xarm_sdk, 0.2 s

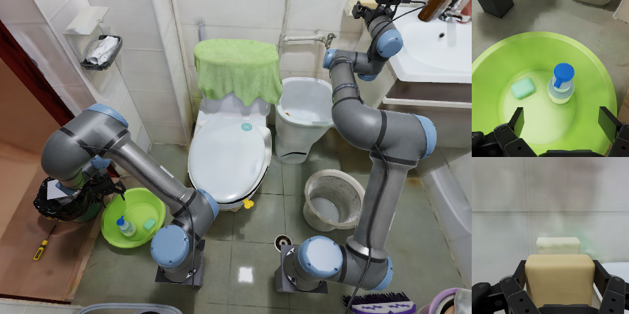R 928 -456 918, 100 0 -1, 0 -100 0, 76. L 282 655 209, -50 -30 -81, -50 87 -1, 87. Camera -179 28 1376, 56 2 -83, 6 -100 2
right.set_servo_cartesian([927.9, -456.4, 918.4, 152.4, -89.7, 27.6])
right.set_gripper_position(742)
left.set_servo_cartesian([281.7, 654.8, 208.6, -179.3, -35.6, -150.7])
left.set_gripper_position(847)

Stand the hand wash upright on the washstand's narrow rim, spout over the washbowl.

right.set_servo_cartesian([927.9, -456.4, 918.5, 136.9, -89.7, 43.0])
right.set_gripper_position(357)
left.set_servo_cartesian([252.6, 656.9, 173.2, -180.3, -40.1, -149.3])
left.set_gripper_position(850)
